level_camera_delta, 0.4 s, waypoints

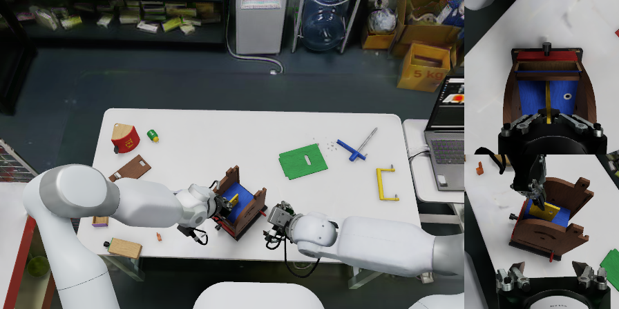R 94 1142 371, -27 87 41, 44 -27 86, 77. L -28 1203 445, 34 87 36, -74 1 68, 6. Camera 1338, -2 89 46, 100 2 0

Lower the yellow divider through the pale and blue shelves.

R500500500500500500501 L502513499500500500494
